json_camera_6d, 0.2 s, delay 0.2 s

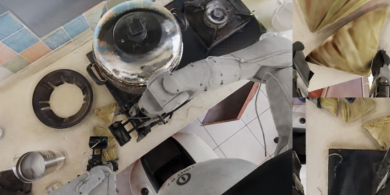R -65 105 698, -50 52 69, -59 -79 16, 116. L -173 263 816, -13 0 99, 99 0 13, 90. Camera 870, 0 -19 -98
{"right": {"position": [-0.065, 0.105, 0.698], "rotation": [-0.629, 0.331, -0.704, -0.593, -0.789, 0.158], "gripper": 0.116}, "left": {"position": [-0.173, 0.263, 0.816], "rotation": [0.001, -1.000, -0.001, 0.991, 0.001, 0.133], "gripper": 0.090}}

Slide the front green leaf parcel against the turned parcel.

{"right": {"position": [-0.065, 0.105, 0.698], "rotation": [-0.629, 0.332, -0.703, -0.593, -0.789, 0.158], "gripper": 0.117}, "left": {"position": [-0.177, 0.262, 0.817], "rotation": [-0.001, -1.000, -0.005, 0.989, -0.001, 0.151], "gripper": 0.107}}
